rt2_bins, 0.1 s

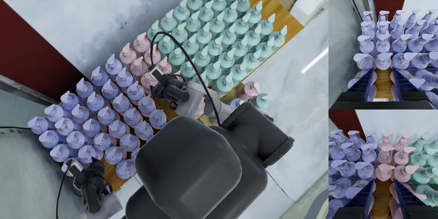R 362 -195 236, 70 4 -72, 6 -100 0, 57. L 304 252 234, 70 -4 -72, -6 -100 0, 56. Camera 119 -17 1230, 12 -12 -99, -69 -72 0

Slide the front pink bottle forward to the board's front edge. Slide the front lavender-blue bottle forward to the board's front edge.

0 129 129 128 127 127 114 116 128 128 128 128 128 128 116
